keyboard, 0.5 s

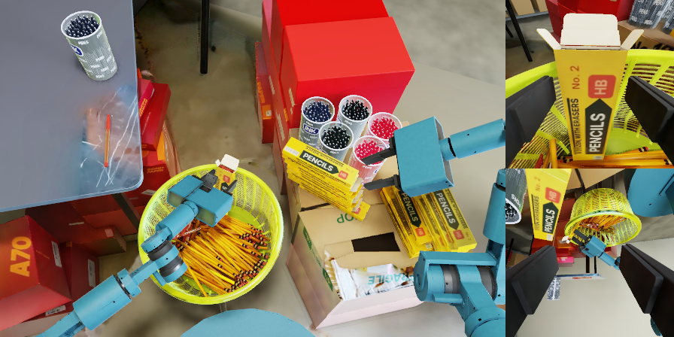R 253 760 415, -74 67 4, -6 0 -100, 54. L -83 980 514, 44 48 76, 87 -3 -49, 63. Camera 1507, 0 87 49, 100 0 0

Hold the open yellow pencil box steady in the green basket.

L> d2 f3 w2 x11
